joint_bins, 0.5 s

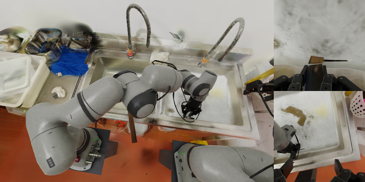R joints 6 -46 -37 -154 -27 116 0, 297 -501 482, 8 -2 -100, -21 -98 0, 85. L joints -48 74 -20 -58 -3 108 -58, 257 -317 130, -50 8 -86, 1 -100 -9, 33. Camera 6 0 1023, 40 6 -91, 14 -99 0

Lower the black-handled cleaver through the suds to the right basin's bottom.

128 128 128 128 128 128 128 246 128 134 128 135 128 126 130 0
